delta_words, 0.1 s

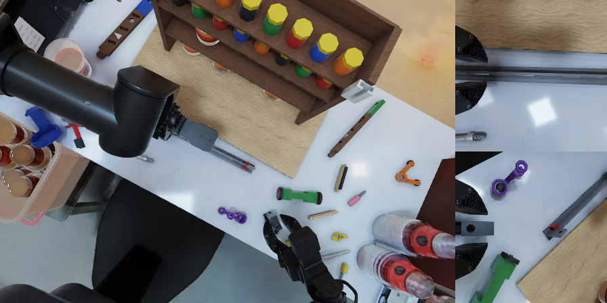R 196 770 -122, -22 86 47, 91 0 42, 37. L -83 783 134, 2 100 4, -44 5 -89, 26. Camera 840, 9 99 9, 100 -9 0

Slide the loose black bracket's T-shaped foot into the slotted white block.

R left 1 down 2 away 1 close 37 L right 0 tipaway 0 close 1
